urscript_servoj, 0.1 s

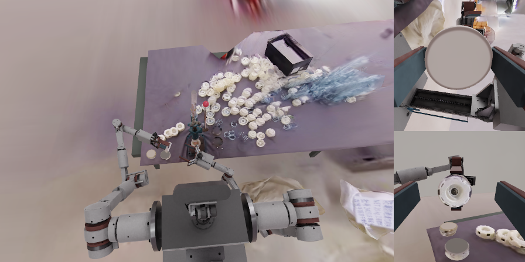R joints 98 -92 -113 -78 117 46 -111, 428 81 173, 41 87 27, 90 -43 0, 77. L joints -121 -94 81 -74 -79 125 -11, 462 165 164, -42 -89 -19, -8 -17 98, 64. Camera -90 12 1296, 50 -2 -87, -8 -100 -2
servoj([1.7173, -1.6051, -1.9744, -1.3548, 2.0478, 0.7970, -1.9416]) # right
rq_move(5) # right
servoj([-2.1201, -1.6355, 1.4111, -1.2958, -1.3713, 2.1773, -0.1877]) # left
rq_move(45) # left

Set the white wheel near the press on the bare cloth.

servoj([1.7282, -1.3769, -1.9910, -1.5727, 1.8506, 0.7428, -1.5769]) # right
rq_move(76) # right
servoj([-2.1410, -1.6174, 1.5218, -1.3927, -1.2389, 2.1507, -0.2135]) # left
rq_move(177) # left
